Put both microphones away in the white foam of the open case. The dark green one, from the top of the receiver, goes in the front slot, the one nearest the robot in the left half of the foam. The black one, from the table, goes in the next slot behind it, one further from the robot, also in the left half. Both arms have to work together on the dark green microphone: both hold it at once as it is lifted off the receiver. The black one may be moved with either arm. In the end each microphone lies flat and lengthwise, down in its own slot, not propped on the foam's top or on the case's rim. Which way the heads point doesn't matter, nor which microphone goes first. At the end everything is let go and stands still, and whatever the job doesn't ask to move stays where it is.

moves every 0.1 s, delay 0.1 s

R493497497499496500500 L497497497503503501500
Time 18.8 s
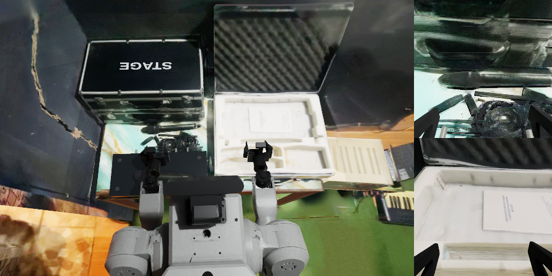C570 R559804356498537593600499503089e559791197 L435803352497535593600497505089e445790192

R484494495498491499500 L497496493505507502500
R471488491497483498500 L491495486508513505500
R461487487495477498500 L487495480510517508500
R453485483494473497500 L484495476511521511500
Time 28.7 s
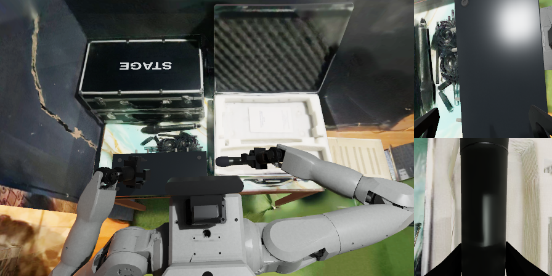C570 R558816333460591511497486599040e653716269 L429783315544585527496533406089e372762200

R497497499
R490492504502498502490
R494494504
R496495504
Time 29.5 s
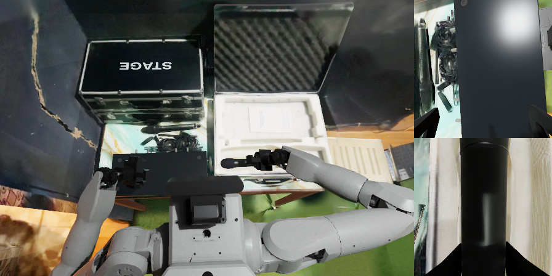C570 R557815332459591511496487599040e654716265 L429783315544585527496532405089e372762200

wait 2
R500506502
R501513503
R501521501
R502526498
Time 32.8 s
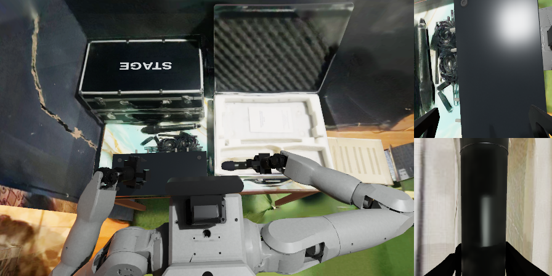C570 R559828331458590513496484599040e653723265 L429783315544585527496532405089e372762200

R500501502
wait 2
R500500503
R500500504
R500500503500500500514
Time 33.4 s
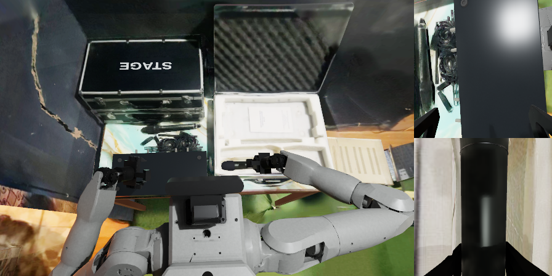C570 R559828332458590513496484599040e653723265 L429783315544585527496532405089e372762200

R500499502500500500508
R500499502500500499508
hold
R501502498
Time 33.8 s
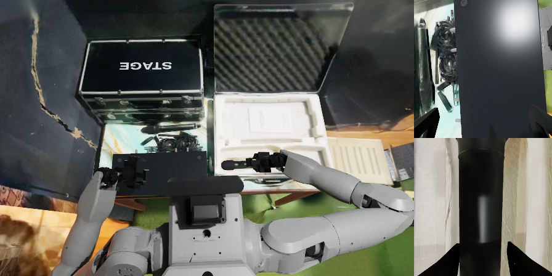C570 R558827333458590514496483598047e652723265 L429783315544585527496532405089e372762200

R501501499
R502491498
R502481498
R499466500
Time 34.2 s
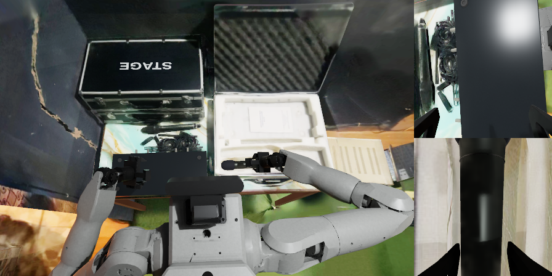C570 R557824332457590513495484599047e653722265 L429783315544585527496532405089e372762200

R499457504
R476466515
R458481524501499499500
R460494517
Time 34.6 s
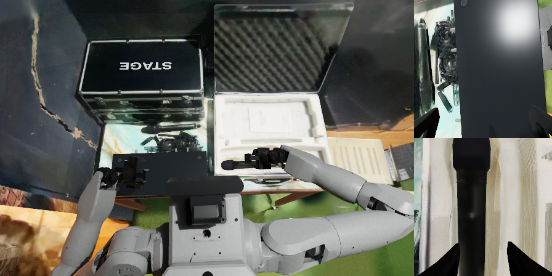C570 R551812337460591514496483598047e652721267 L429783315544585527496532405089e372762200

R458497516e483528528
R477500512e488520516
R463503518501500500500
R448505519
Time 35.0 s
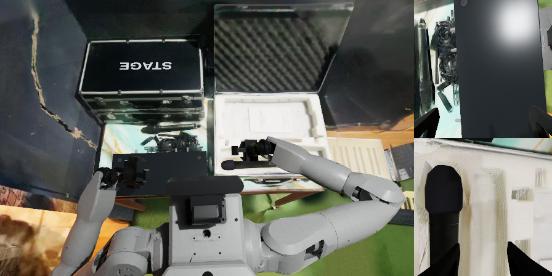C570 R538810343459590515495481598047e645731279 L429783315544585527496532405089e372762200

R434501528501498500500
R427498533e452538556
R426496536502498499500e447536557
R422496539502499499505e440534559
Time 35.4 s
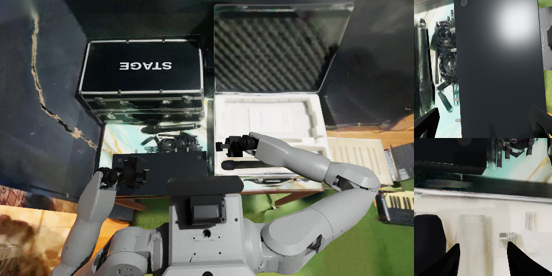C570 R520811349459590514494482598047e635740290 L429783315544585527496532405089e372762200

R417496540501498499505e433531560
R412495542501498499500e426527562
R408494545e420523562
R403495547502499499500e413520561
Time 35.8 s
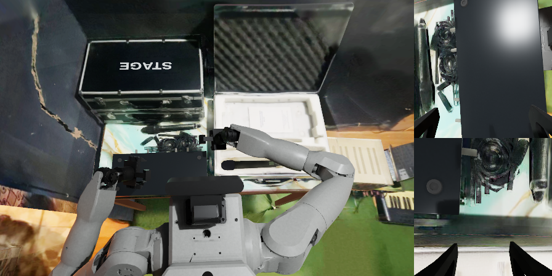C570 R498811360460590515493481598051e617748306 L429783315544585527496532405089e372762200

R399496547502498499500e407516560
R396502549e400514556
R394509549502498498500e394512552
R400519546e396512544
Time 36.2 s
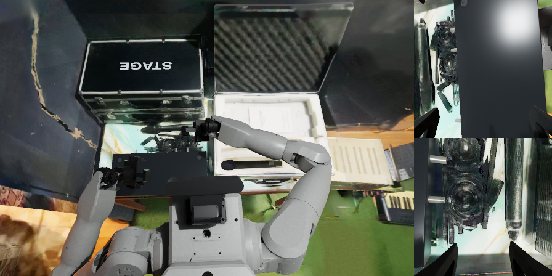C570 R480810370460590516492479597052e601752316 L429783315544585527496532405089e372762200

R405527543e398513536
R418527536e411510527
R432526529e424508520
R450518519e445506513
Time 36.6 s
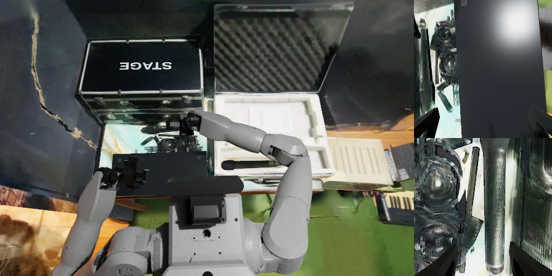C570 R461816379461591517492479597052e581755324 L429783315544585527496532405089e372762200

R469510510e466503507
R487503502
R502501500
R506503503
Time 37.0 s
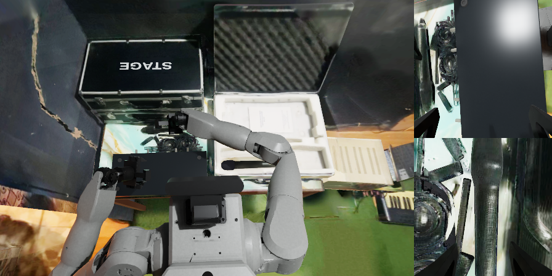C570 R449818382460590517490478597052e568756326 L429783315544585527496532405089e372762200

R505503502
R502502501
hold
hold
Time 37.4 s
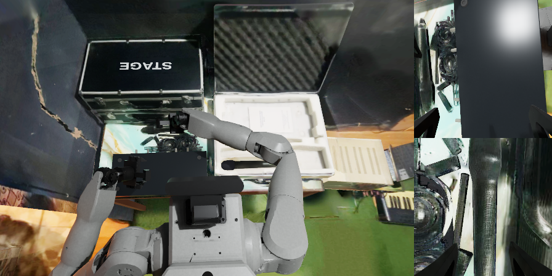C570 R451819383461591517491478597052e568756326 L429783315544585527496532405089e372762200

hold
R496507501
R494513503
R489524505
R483529504
R483531501
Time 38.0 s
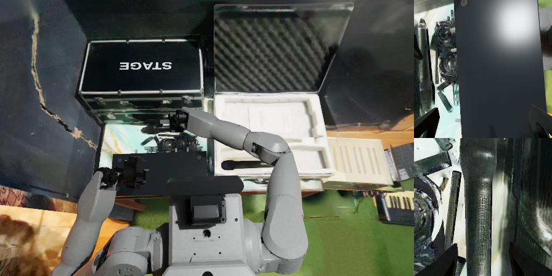C570 R449826387461591517491478597052e564758326 L429783315544585527496532405089e372762200

R485528499
R489518500
R493511502
R496505501500500501493
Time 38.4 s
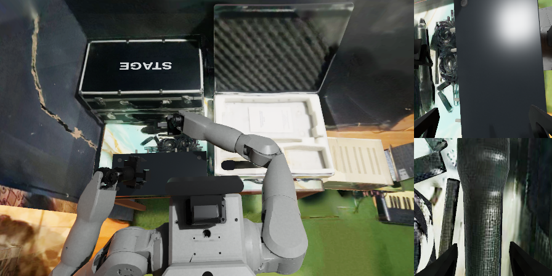C570 R445835386461591516491479597052e558761324 L429783315544585527496532405089e372762200

R497502500500500500493
hold
R498500500
R498500499
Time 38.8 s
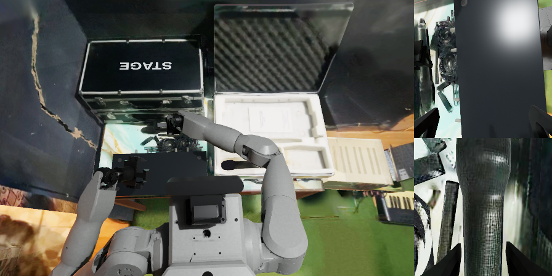C570 R444835386461591516491479597044e557761324 L429783315544585527496532405089e372762200

hold
R499500500500500500460
R499500500500500501460
R499500500500500500463
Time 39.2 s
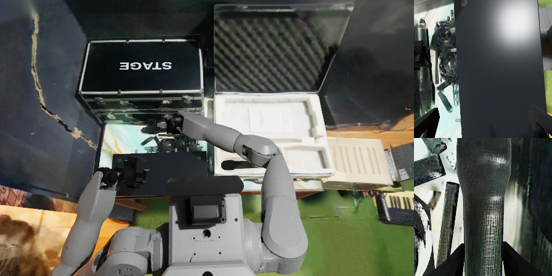C570 R444835386461591516490479597038e556761324 L429783315544585527496532405089e372762200

R500500500500501500463
R499499501501501500463
hold
hold
hold
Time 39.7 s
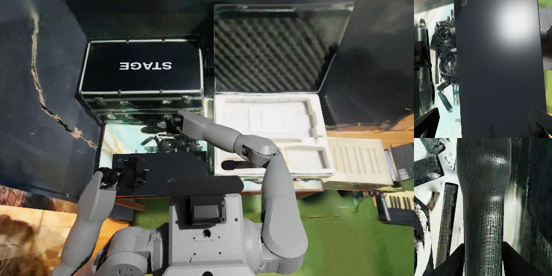C570 R444835386461591517491478597038e557761324 L429783315544585527496532405089e372762200

hold
R501491497
R502480495
R502465491
R502454492
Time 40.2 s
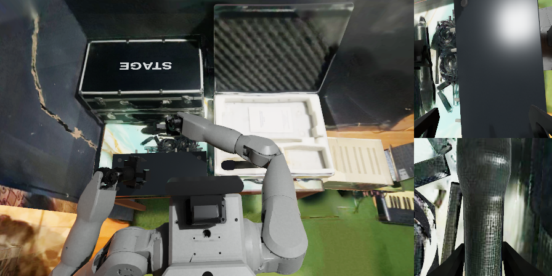C570 R445832383464592517491478597038e560760325 L429783315544585527496532405089e372762200

R505445492
R510443495
R527452489500500502490
R545465485498500501490
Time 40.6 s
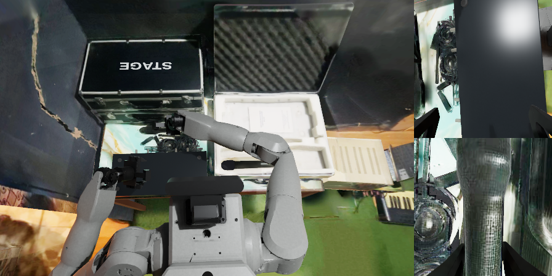C570 R449813378462591517491478597038e571756326 L429783315544585527496532405089e372762200

R564482484497501500490
R574492485498503500490
R576494484498503501490e570492472
R577494479498502501490e571489467
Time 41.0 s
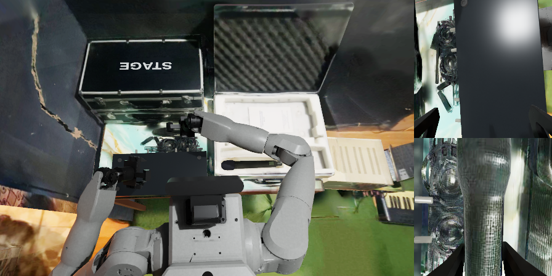C570 R472810372463592514493482598038e591752321 L429783315544585527496532405089e372762200

R581494477497502501490e572485463
R585493476497502501490e574480458
R589493474497502501490e575476453
R595493473497502500490e576472447
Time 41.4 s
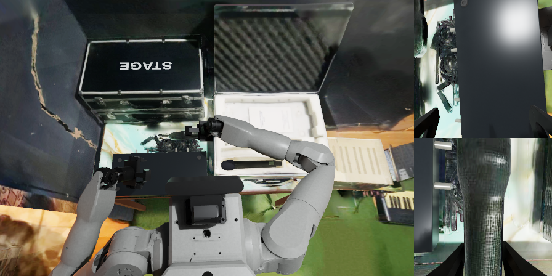C570 R494810366463592513495484599038e611749312 L429783315544585527496532405089e372762200

R600493471497503500490e576468441
R603493469496503501490e574463435
R606494467496503501490e572459430
R611495465496503500490e570455424
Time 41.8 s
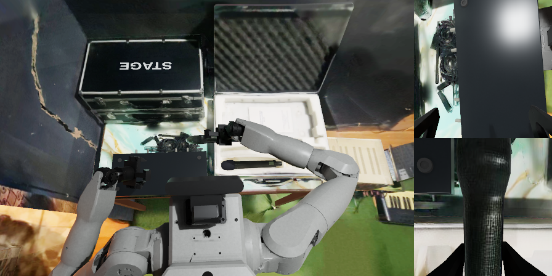C570 R516810360463592511497487599038e628742299 L429783315544585527496532405089e372762200

R608502465497502500490e562457425
R603509465497502500490e555459427
R587512469e543465437
R571513473e532472449
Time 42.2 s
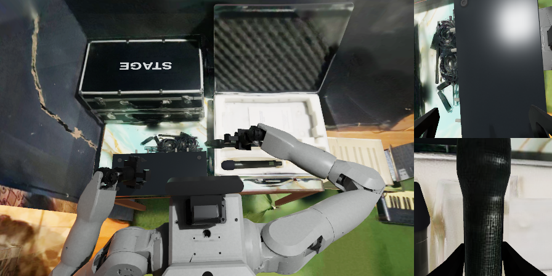C570 R540812354464593510498489599038e641734285 L429783315544585527496532405089e372762200

R546508482e520481467
R521501492
R499495501
R492493503501498503490
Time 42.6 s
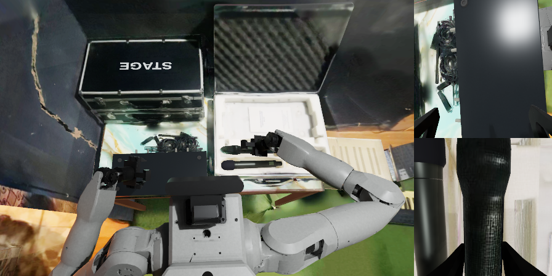C570 R554816349466594508499491600038e648729275 L429783315544585527496532405089e372762200

R494493503
R497493503
R498494503
R498495502
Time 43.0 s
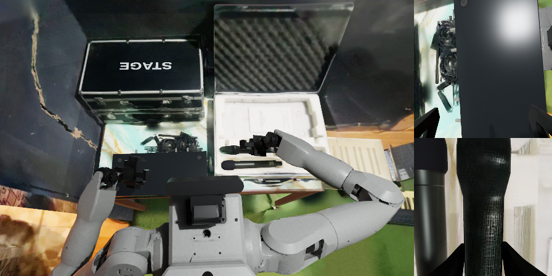C570 R552815349464593508499491600038e648729275 L429783315544585527496532405089e372762200

R499497501
R499498500
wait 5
R500504501
R500507501
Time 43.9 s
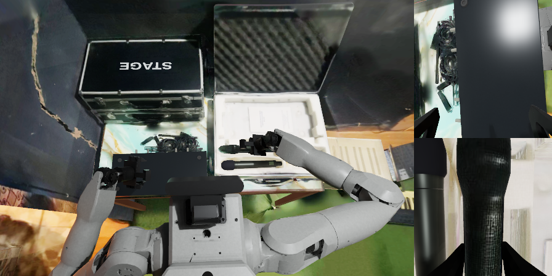C570 R552814349463593508498490600038e647729276 L429783315544585527496532405089e372762200

R501512501
R501515500
R501516499
R500514498
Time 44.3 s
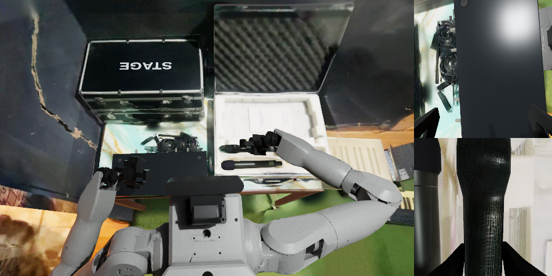C570 R552818350463593508498491600037e647730276 L429783315544585527496532405089e372762200

R500512499
R500509499
R500507499
R501505498
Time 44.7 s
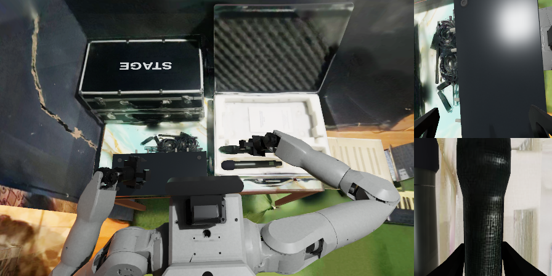C570 R552820350463593508498491600037e646731276 L429783315544585527496532405089e372762200

R501504498
R501504498
R501504498
R500504499
R501503499
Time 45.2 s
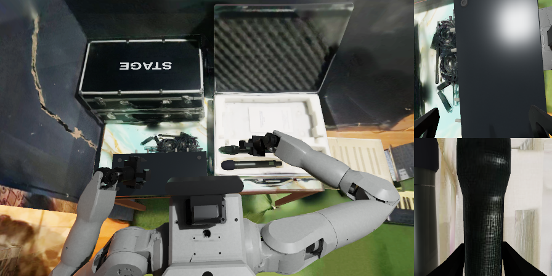C570 R552821350463593508498491600037e646731276 L429783315544585527496532405089e372762200

hold
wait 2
R500504500
R500507500
R500510499
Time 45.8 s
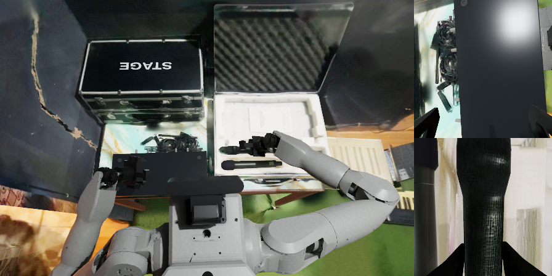C570 R552822350463593509499490600038e646732277 L429783315544585527496532405089e372762200

R500512498
R500511499
R499510499
R499508500
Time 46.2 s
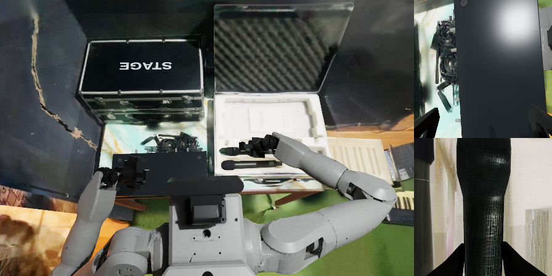C570 R553826350464593508499491600037e645733277 L429783315544585527496532405089e372762200

R499506500
R500503500
hold
hold
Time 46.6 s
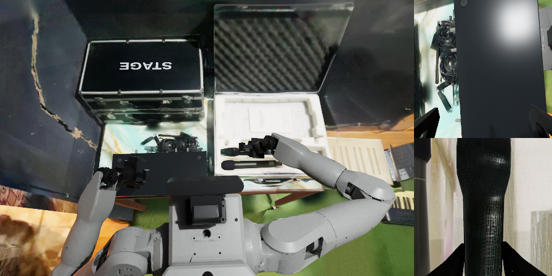C570 R552828350463593508498491600037e645734277 L429783315544585527496532405089e372762200

hold
R500500500500500500514
R499500500500500500509
R500500500500500500508
R500501498
R500501498
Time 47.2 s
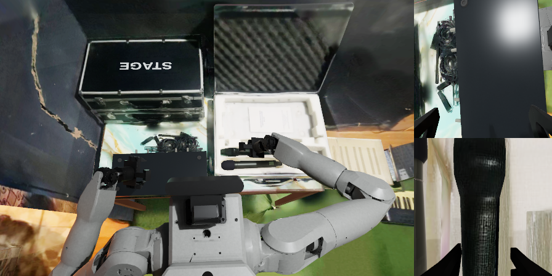C570 R552828351463593509499490599044e645734277 L429783315544585527496532405089e372762200

R500501498
R501490498
R501479498
R505462497
R514451498
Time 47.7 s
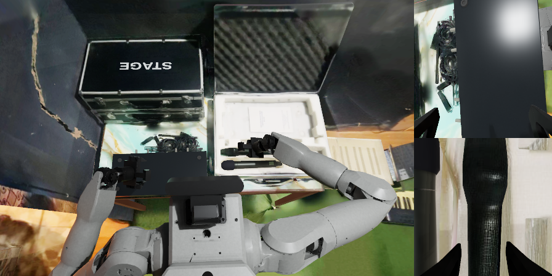C570 R551821348462592507497491600045e647731276 L429783315544585527496532405089e372762200

R527450497501501498519
R536455494502501498519
R534470493501502499518
R528480494500502499509
